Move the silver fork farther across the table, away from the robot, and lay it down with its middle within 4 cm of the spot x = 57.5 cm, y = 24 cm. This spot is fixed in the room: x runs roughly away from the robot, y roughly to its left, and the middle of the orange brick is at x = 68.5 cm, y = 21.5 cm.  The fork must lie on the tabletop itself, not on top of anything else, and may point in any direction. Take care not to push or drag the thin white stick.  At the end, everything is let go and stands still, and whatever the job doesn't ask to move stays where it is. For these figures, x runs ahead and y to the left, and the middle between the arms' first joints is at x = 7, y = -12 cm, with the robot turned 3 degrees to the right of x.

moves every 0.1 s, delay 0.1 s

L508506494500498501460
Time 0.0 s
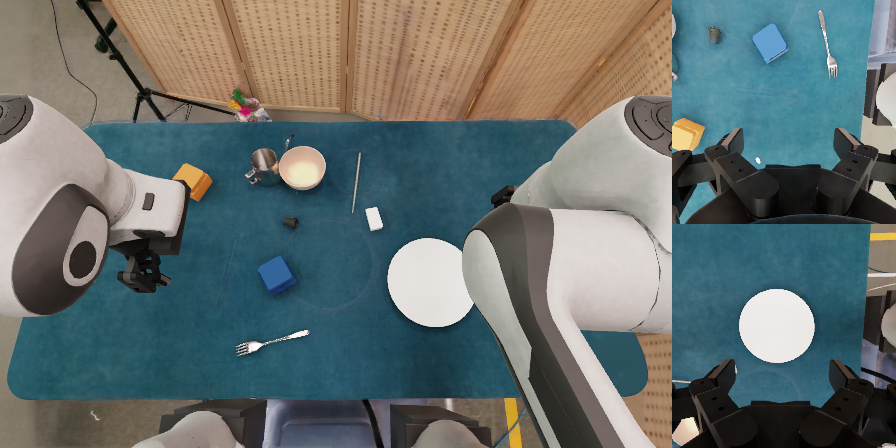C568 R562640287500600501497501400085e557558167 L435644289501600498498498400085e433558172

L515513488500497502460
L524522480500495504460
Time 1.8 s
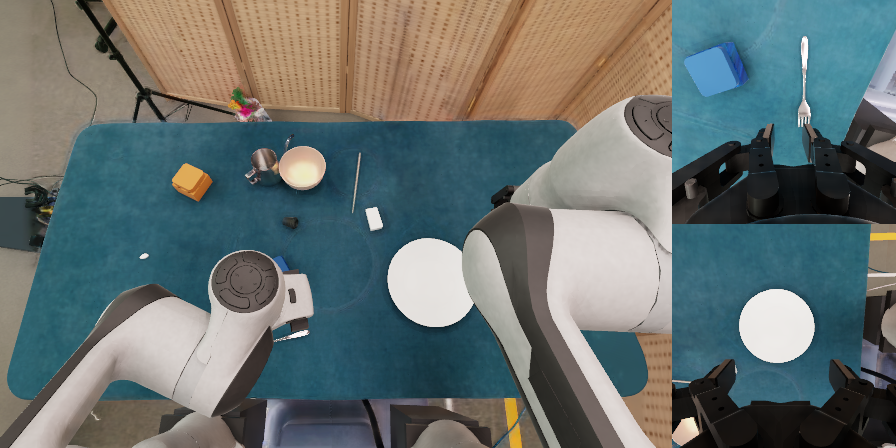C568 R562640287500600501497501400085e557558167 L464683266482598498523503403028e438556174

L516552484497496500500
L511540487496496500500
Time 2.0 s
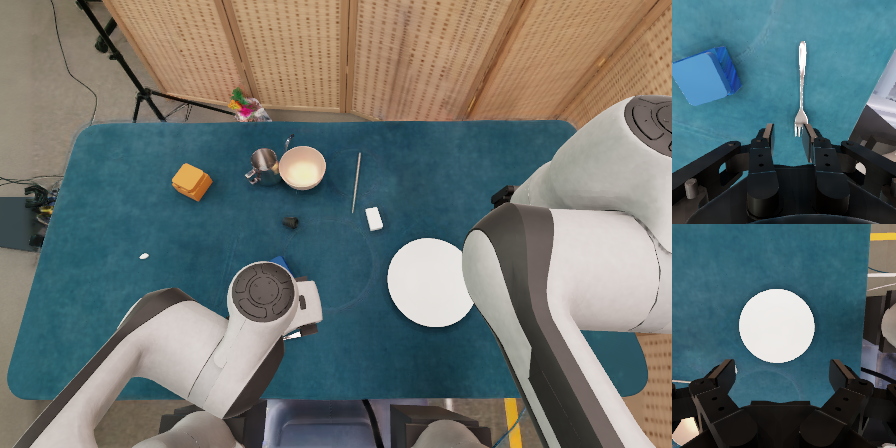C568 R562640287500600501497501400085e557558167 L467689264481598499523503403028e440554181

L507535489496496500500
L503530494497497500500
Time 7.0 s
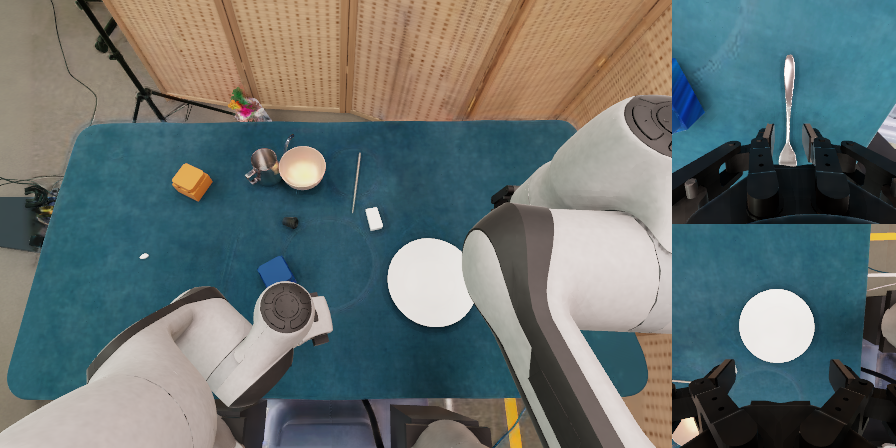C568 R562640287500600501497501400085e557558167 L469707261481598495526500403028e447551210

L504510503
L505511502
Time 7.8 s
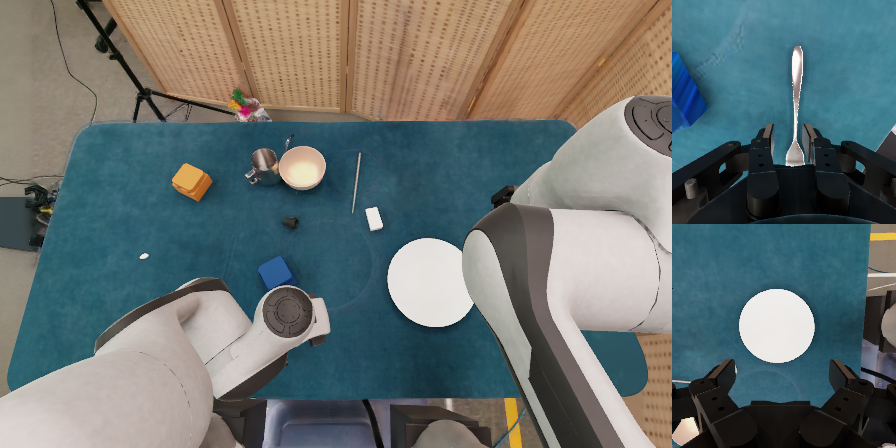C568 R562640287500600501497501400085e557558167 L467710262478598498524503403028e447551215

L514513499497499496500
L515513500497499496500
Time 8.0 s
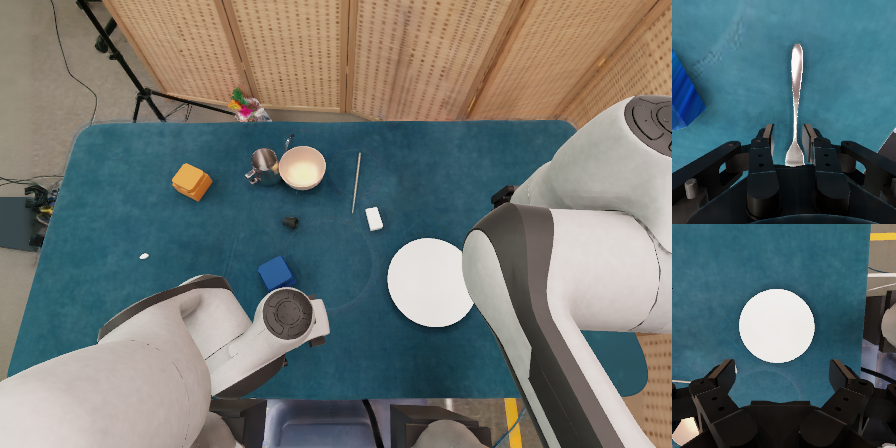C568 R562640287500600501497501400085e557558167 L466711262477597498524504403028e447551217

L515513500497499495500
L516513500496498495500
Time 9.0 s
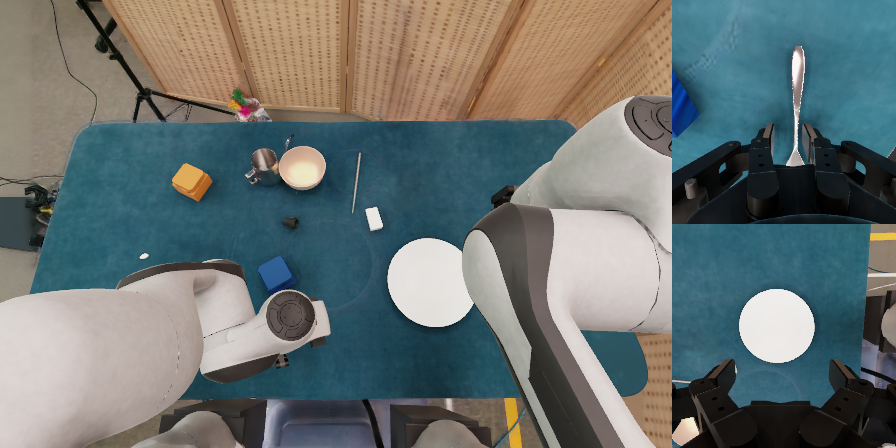C568 R562640287500600501497501400085e557558167 L467715262478597498524504403028e443553228

L515513499496499495500
L516513499497499496500
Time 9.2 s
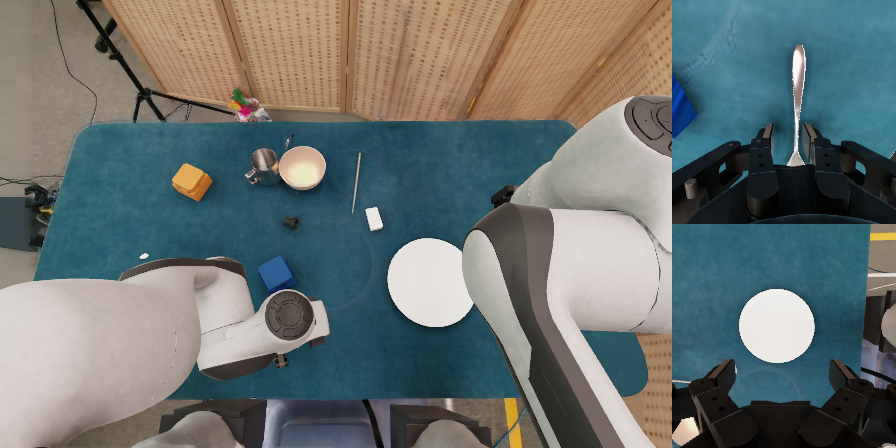C568 R562640287500600501497501400085e557558167 L466715262478597498524503403028e443553229

L500500500500500500500
hold
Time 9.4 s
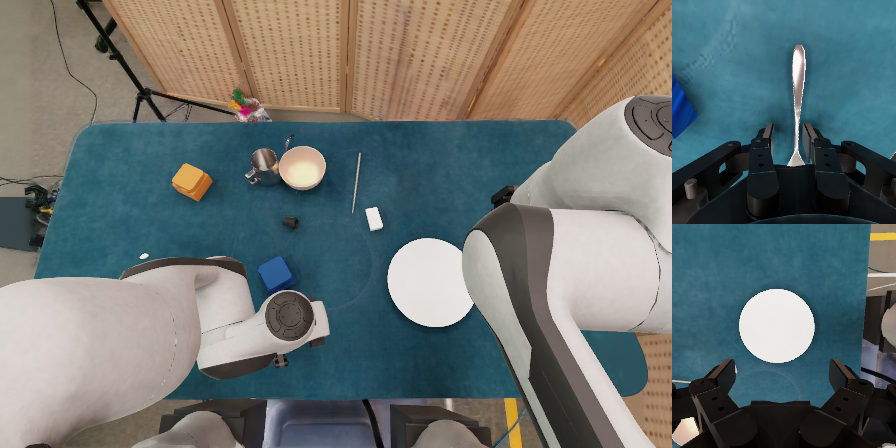C568 R562640287500600501497501400085e557558167 L466715262477597498524504403028e443553229

hold
L503501500
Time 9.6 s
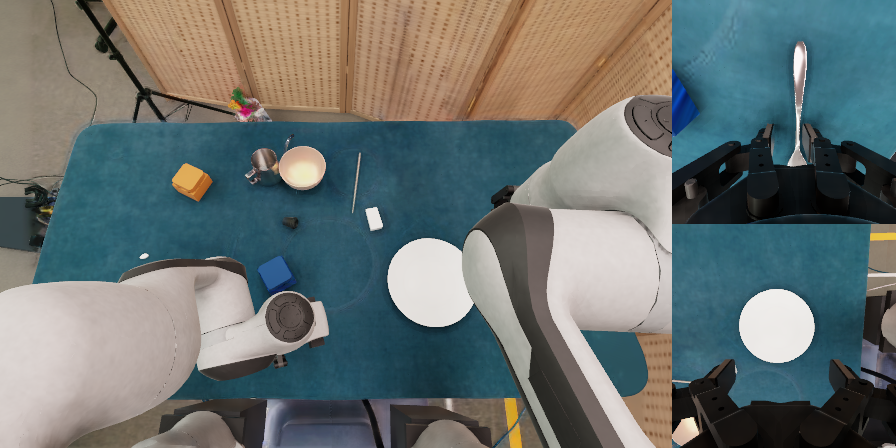C568 R562640287500600501497501400085e557558167 L465715262476597499524505403028e443553228

L504502499
L504502499
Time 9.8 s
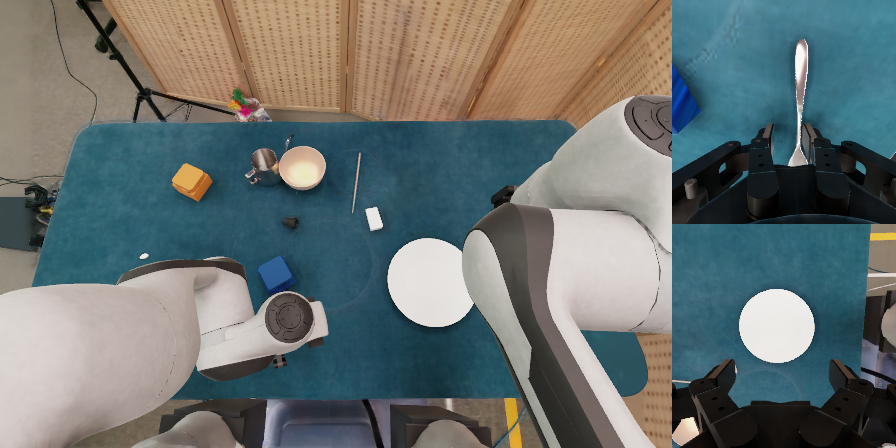C568 R562640287500600501497501400085e557558167 L465715262476597499524505403028e443553228

L504502499
L507502497497500498500
L509502496496499497500
L510502495496500497500
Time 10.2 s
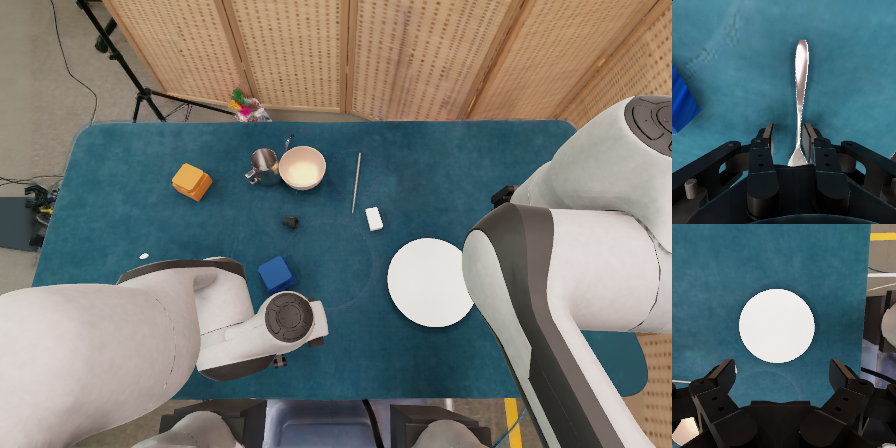C568 R562640287500600501497501400085e557558167 L466715262477597498525504403028e443553228

L511503494496500497500
L513503494495501496500
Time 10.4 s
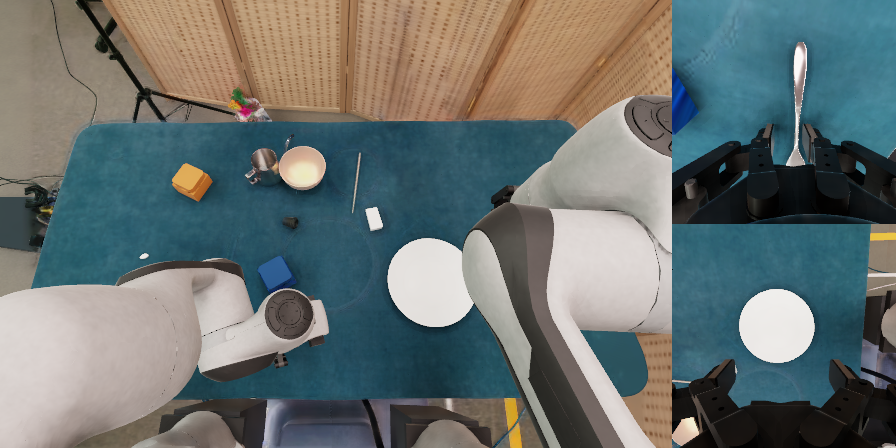C568 R562640287500600501497501400085e557558167 L466715262477597497526503403028e443553228

L512503494495501497500
L510504495496501497500
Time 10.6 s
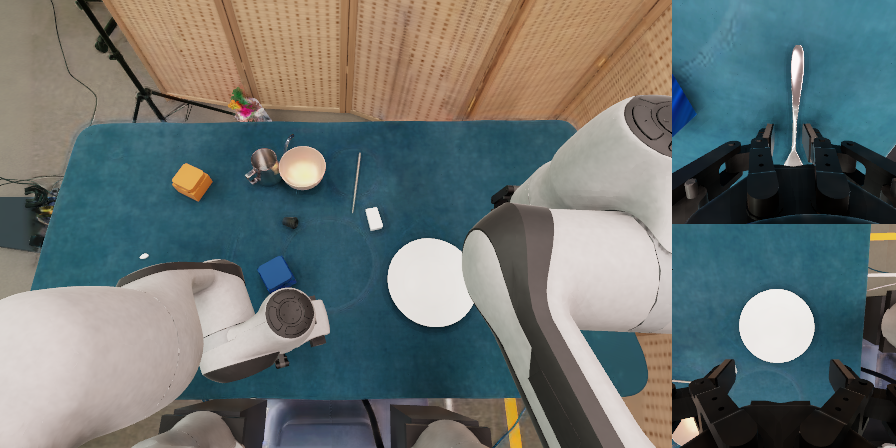C568 R562640287500600501497501400085e557558167 L467715261478597496526502403028e443553228

L509505496497501497500
L508506497497501497500
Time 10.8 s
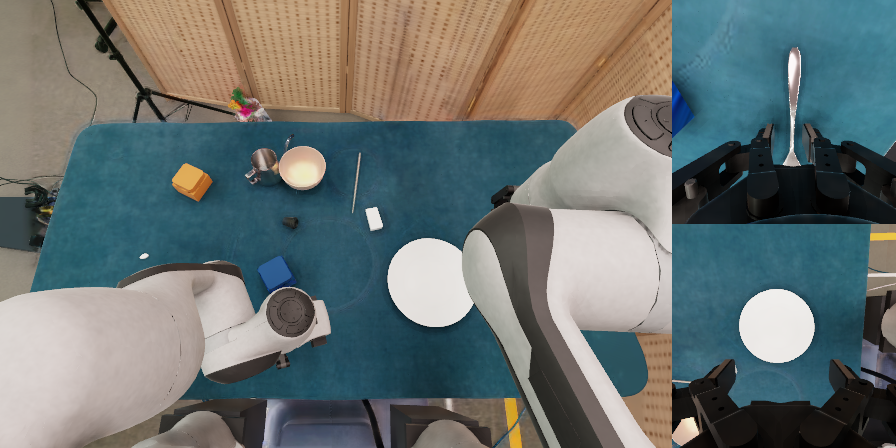C568 R562640287500600501497501400085e557558167 L467714261478597496526501403028e443553228

L508507497497501497500
L508508497497501497500
L508510497497501497500
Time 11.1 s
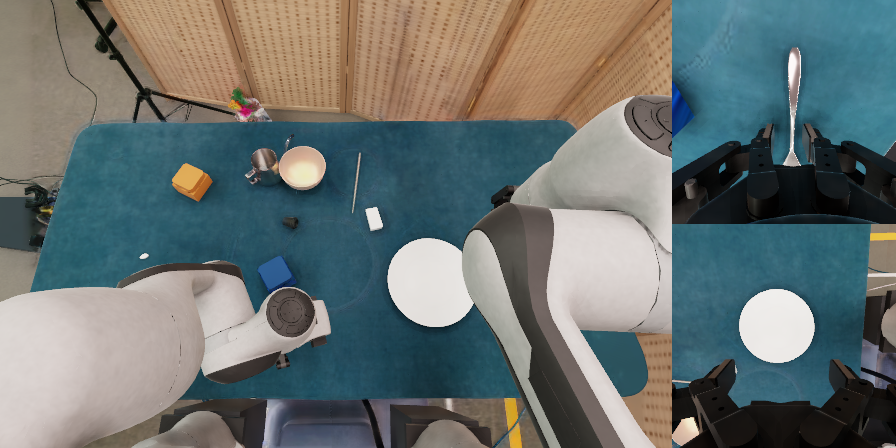C568 R562640287500600501497501400085e557558167 L467715261478597496525502403028e443553228

L509511496497500497500
L510511496497499497500
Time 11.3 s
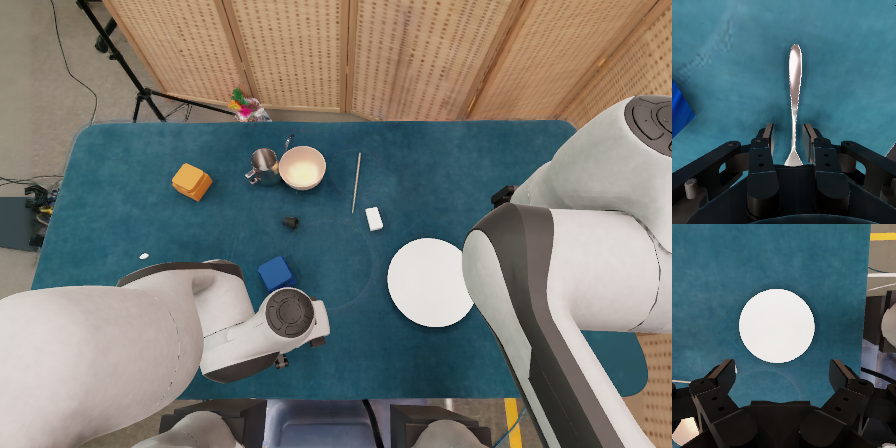C568 R562640287500600501497501400085e557558167 L466715261477597496524502403028e443553228

L512512496497499497500
L513511497497499497500
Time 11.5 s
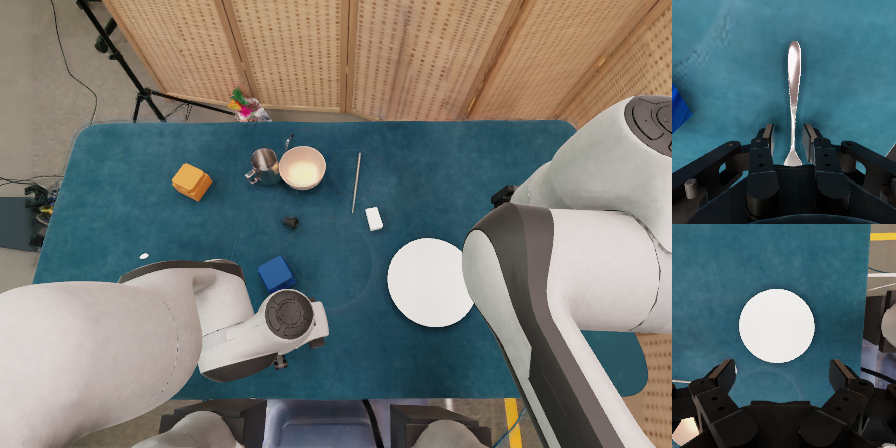C568 R562640287500600501497501400085e557558167 L466715261477597497524502403028e443553229

L500500500500500500500
hold
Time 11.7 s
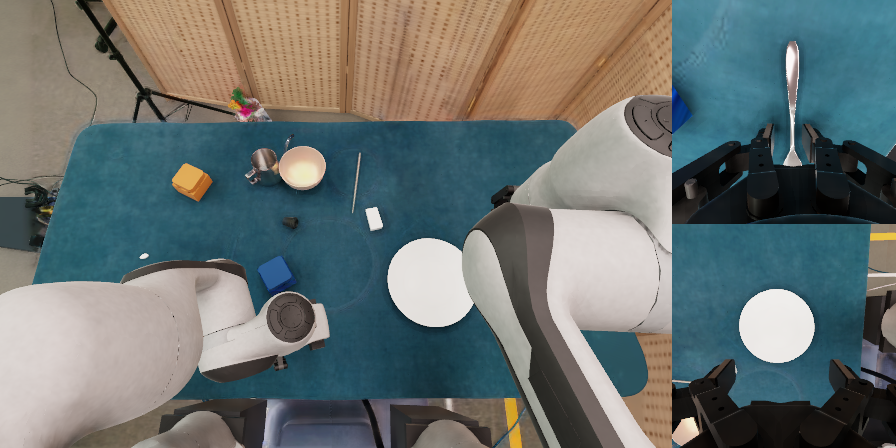C568 R562640287500600501497501400085e557558167 L466715261477597497523503403028e443553229

hold
hold
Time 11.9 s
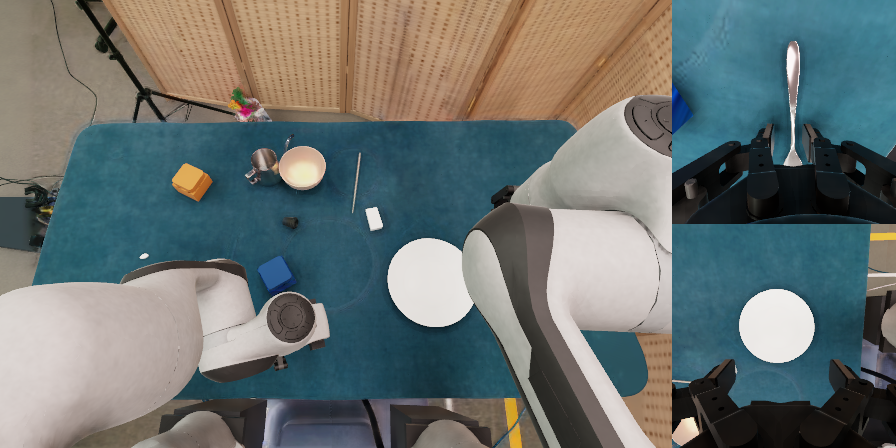C568 R562640287500600501497501400085e557558167 L466715261476597498523503403028e443553229

hold
hold
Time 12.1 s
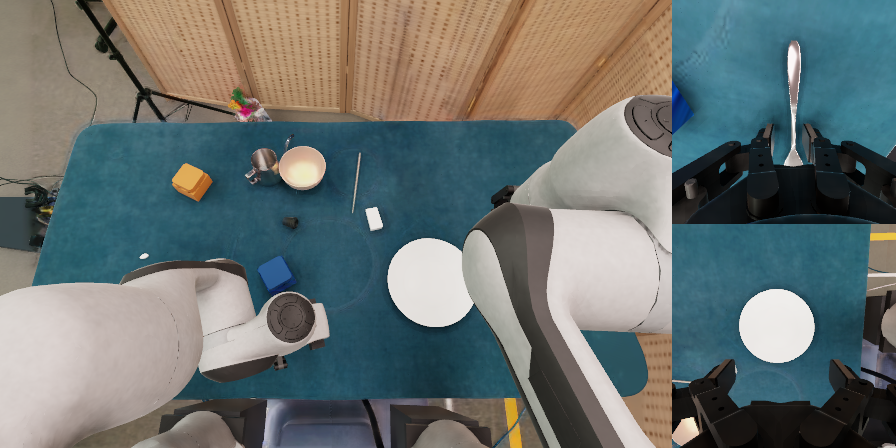C568 R562640287500600501497501400085e557558167 L466715261476597497524503403028e443553228

L501501499500501500472
L501502499500501500472
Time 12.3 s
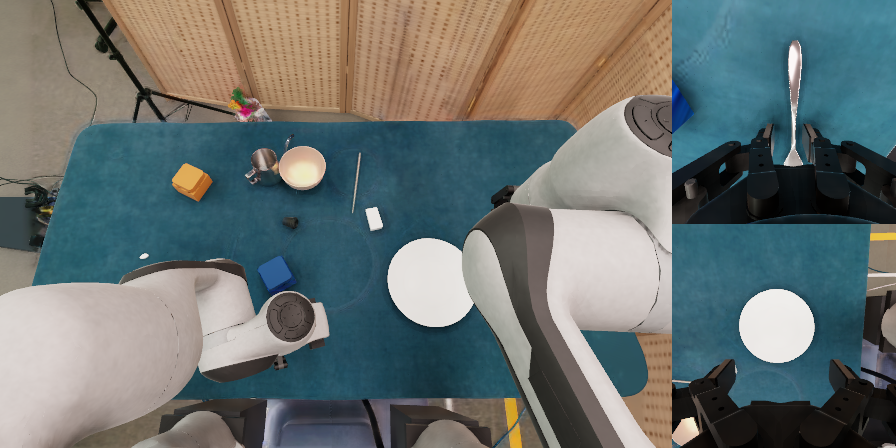C568 R562640287500600501497501400085e557558167 L466715261476597497524503403028e443553228

L501502499500501500472
L500500500
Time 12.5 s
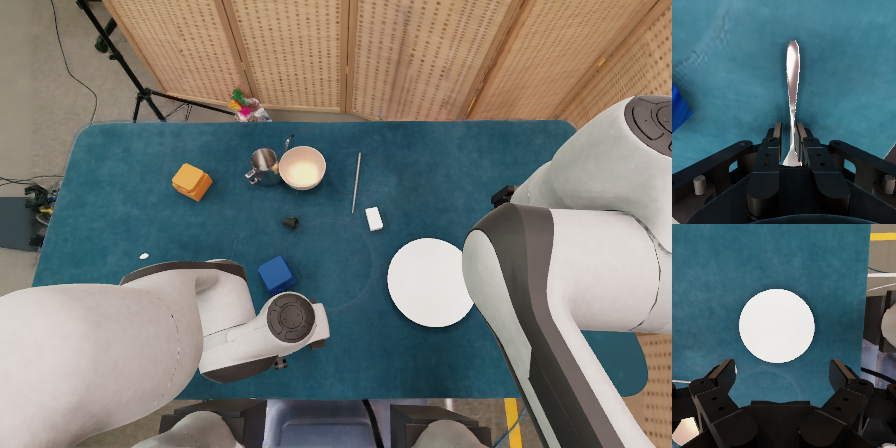C568 R562640287500600501497501400085e557558167 L466715260476597498522503403005e443553228

L500500500500500500508
L500500500500500500508
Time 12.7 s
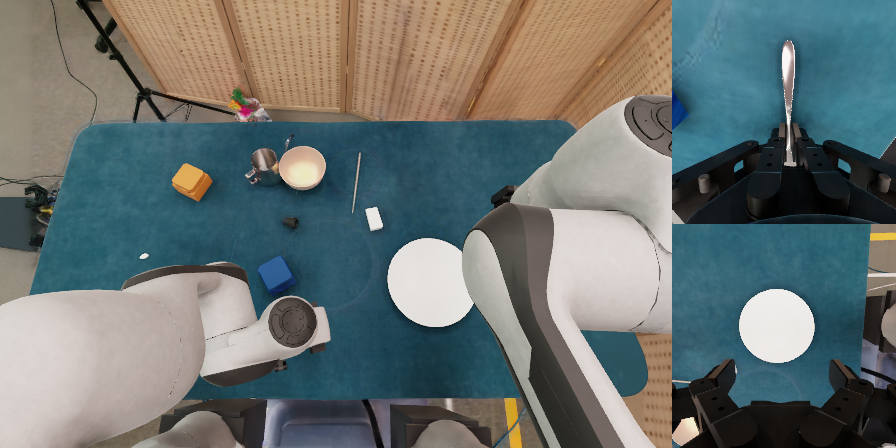C568 R562640287500600501497501400085e557558167 L466715260476597498523503403005e444552227

L501500499500500500508
hold
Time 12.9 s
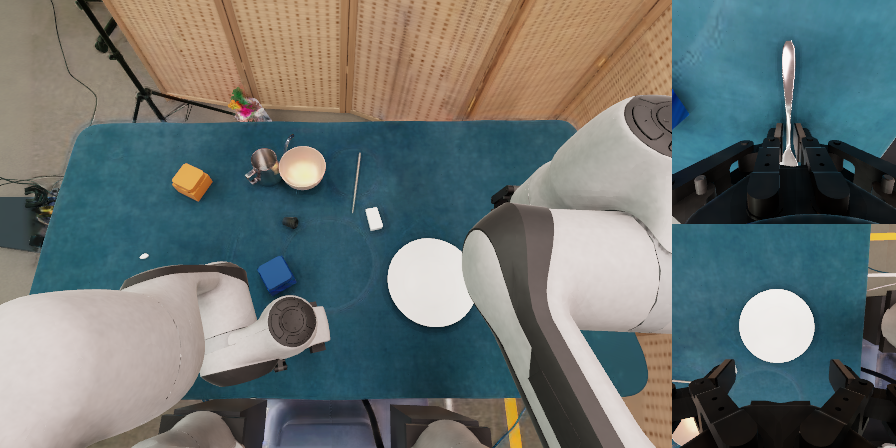C568 R562640287500600501497501400085e557558167 L466715260476597498523503403013e444552227

hold
hold
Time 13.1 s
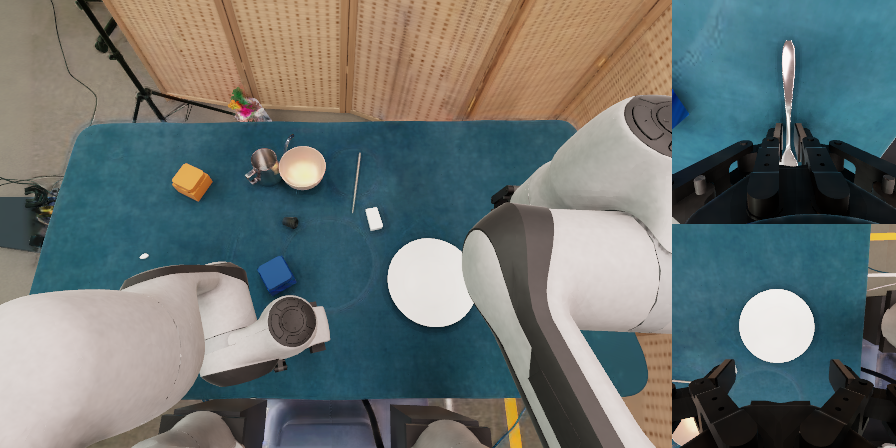C568 R562640287500600501497501400085e557558167 L466715260476597498523503403013e444552227

L501500500500501500487
L501500500500501500487
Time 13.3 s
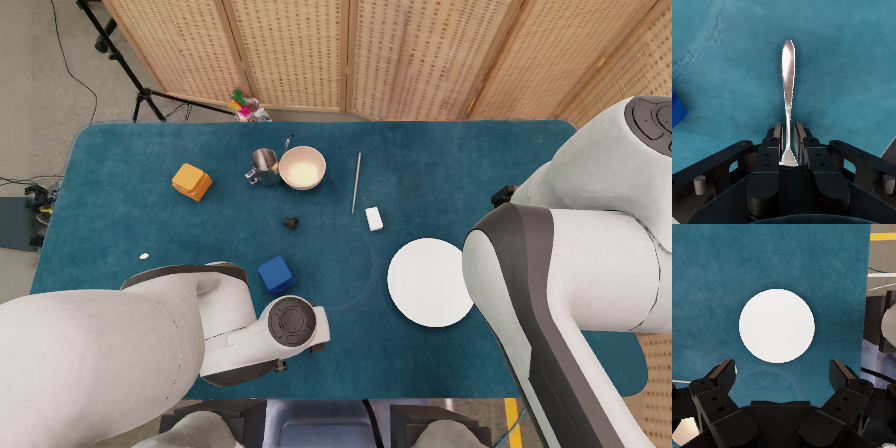C568 R562640287500600501497501400085e557558167 L466715260476597498523503403013e444552227

L501500500500501500488
L501500500500501500495
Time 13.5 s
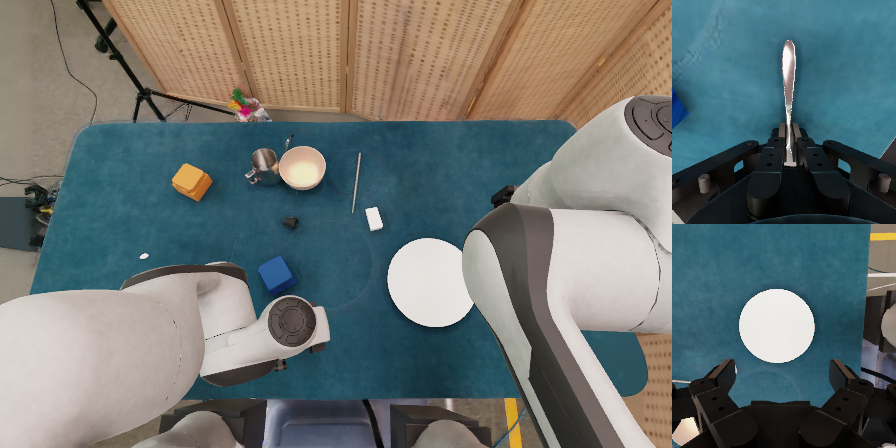C568 R562640287500600501497501400085e557558167 L466715260476597498523503403005e444552227

L501500500500501500495
L501500500500500500495
hold
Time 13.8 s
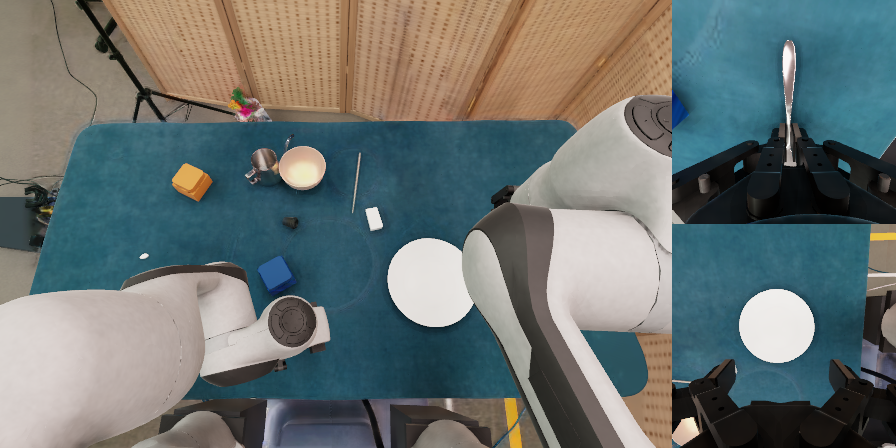C568 R562640287500600501497501400085e557558167 L466715260476597498522503403005e444552227

hold
hold
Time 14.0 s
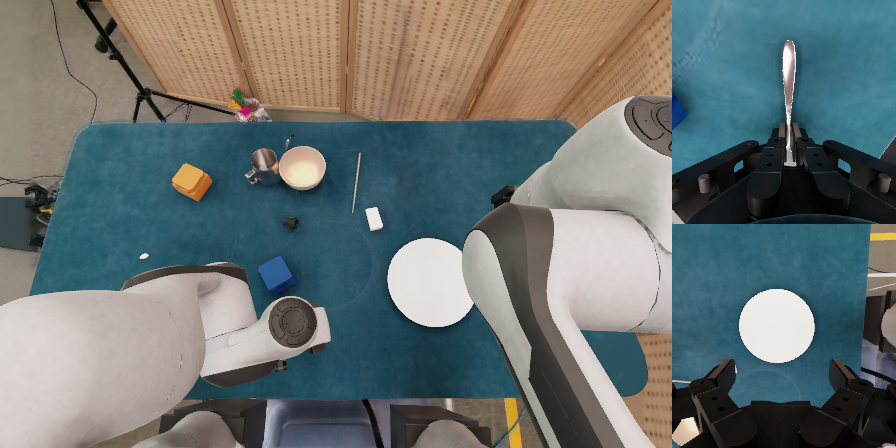C568 R562640287500600501497501400085e557558167 L466715260476597498522503402005e444552227

hold
L500494500
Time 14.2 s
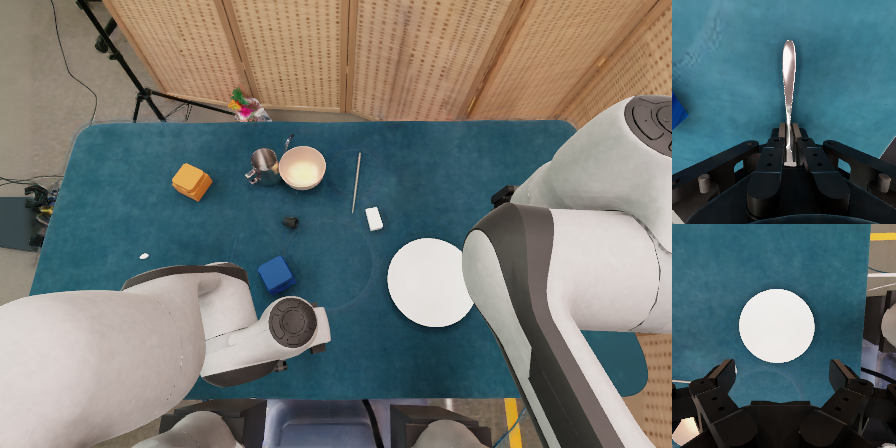C568 R562640287500600501497501400085e557558167 L466715260476597498522503402005e444552227

L500487500
L497472503
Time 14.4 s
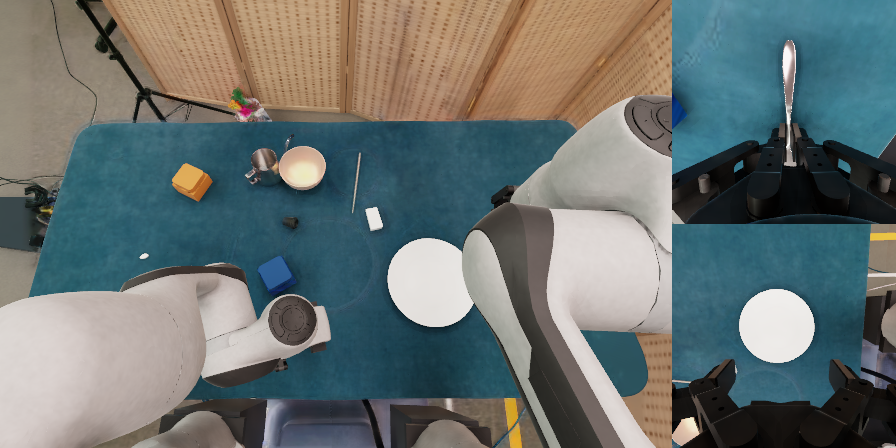C568 R562640287500600501497501400085e557558167 L467714259477597494524500403005e444552225

L493459506503502502495
L482450517505503502495e494495400
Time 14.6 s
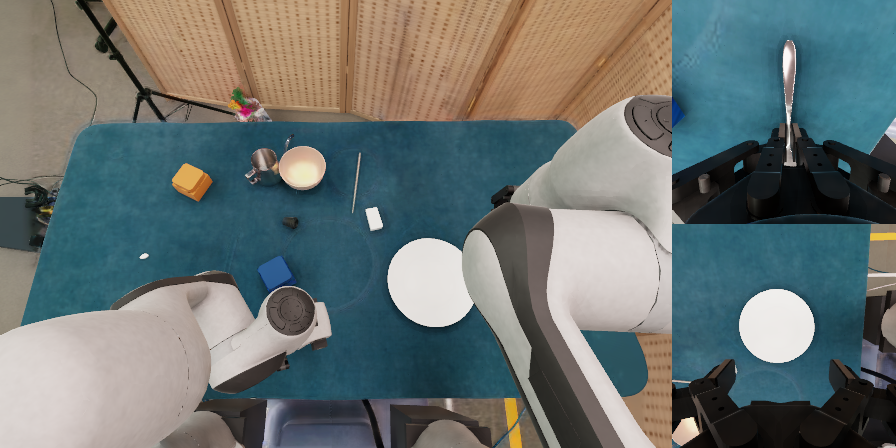C568 R562640287500600501497501400085e557558167 L468711259478597491525497403005e446551217

L473445527506503502495
L467455533505502501495
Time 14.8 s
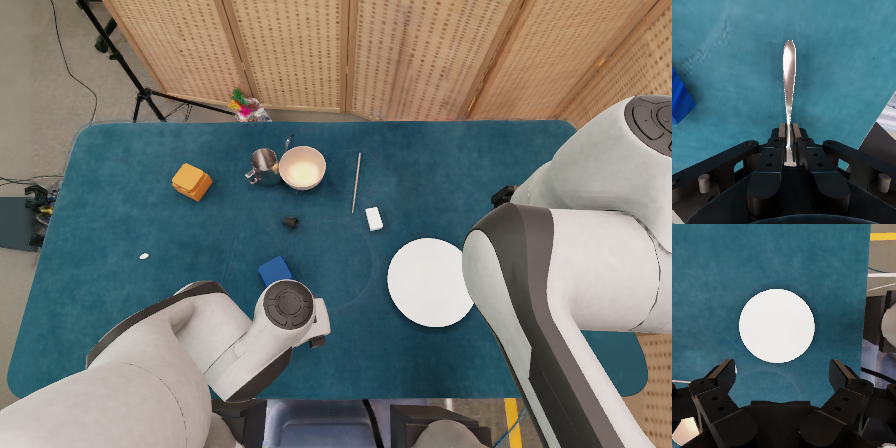C568 R562640287500600501497501400085e557558167 L466704262477597493523499403005e445550205

L466469531
L470483525
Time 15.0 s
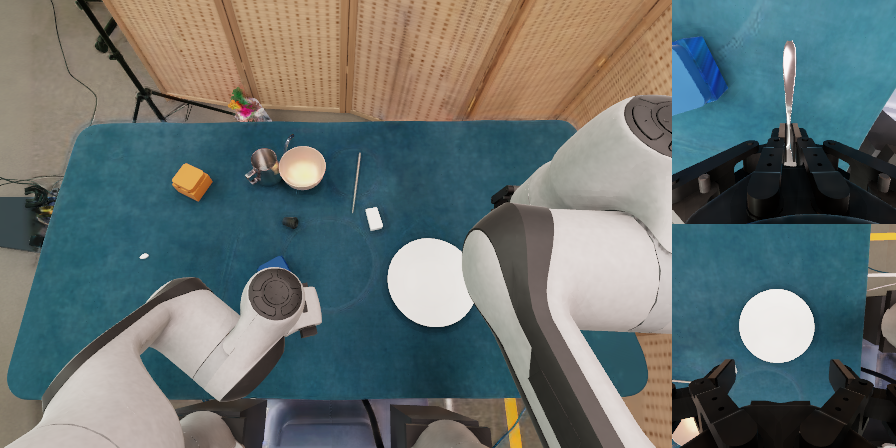C568 R562640287500600501497501400085e557558167 L461697267477597497522502403005e443551197

L475492519498500501495
L478497516497500501495
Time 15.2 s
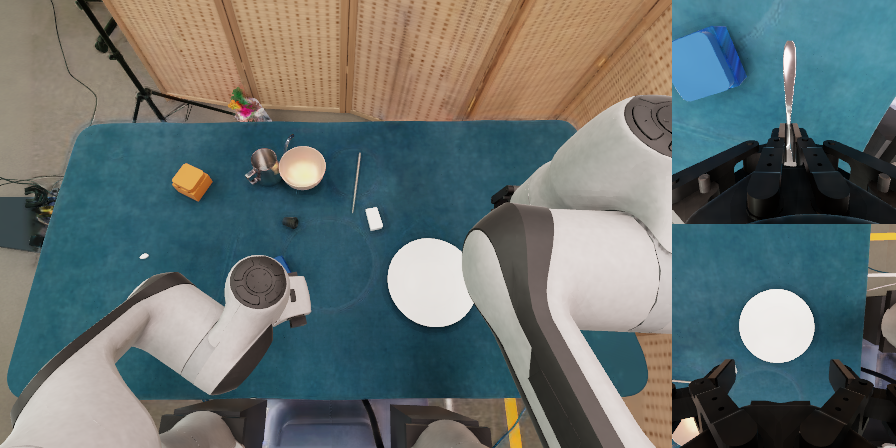C568 R562640287500600501497501400085e557558167 L458695270478598497523502403005e442551194

L481497515497500502495
L484497516
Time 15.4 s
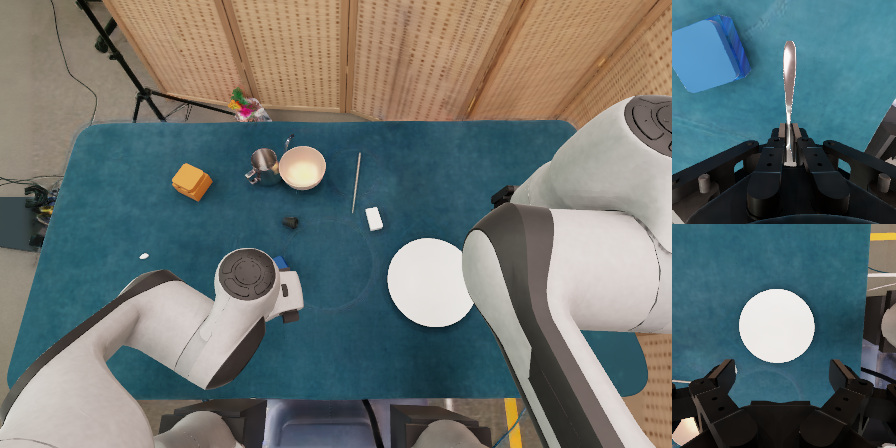C568 R562640287500600501497501400085e557558167 L455695271479598496524501403005e442551195

L486498515498501503495
L487499514498501502495
